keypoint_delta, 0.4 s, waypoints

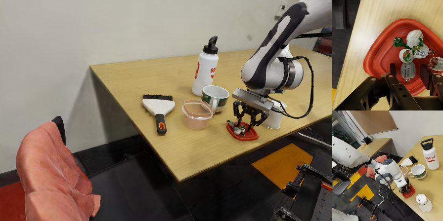R 384 510 733, 0 100 -1, -79 1 62, 40. Camera 534, 7 54 84, 99 -12 0

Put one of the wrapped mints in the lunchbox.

R500503501504501499497501504
